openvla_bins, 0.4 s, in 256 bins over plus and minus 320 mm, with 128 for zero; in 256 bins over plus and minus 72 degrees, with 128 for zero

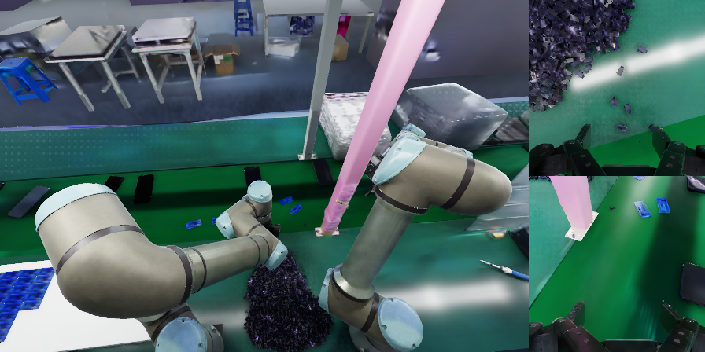R 428 52 1060, -49 71 50, -42 -70 58, 87. L -8 245 969, 2 64 77, -98 -15 15, 73. Camera 939, -2 -64 -77

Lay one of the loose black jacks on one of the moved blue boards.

128 128 128 128 128 128 254 128 130 131 128 132 133 78
